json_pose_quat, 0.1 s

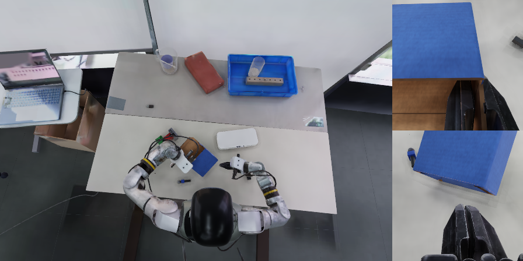R 224 -77 57, 14 87 -48, 99 -16 -1, 0. L 219 73 62, -21 -55 -81, -71 65 -26, 3. Camera 43 50 1084, 32 0 -95, 3 -100 1
{"right": {"position": [0.224, -0.077, 0.057], "rotation": [0.334, -0.658, -0.554, -0.387], "gripper": 0.000}, "left": {"position": [0.219, 0.073, 0.062], "rotation": [0.207, 0.349, -0.886, 0.226], "gripper": 0.003}}

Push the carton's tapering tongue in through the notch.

{"left": {"position": [0.230, 0.067, 0.076], "rotation": [0.136, 0.283, -0.927, 0.205], "gripper": 0.000}}
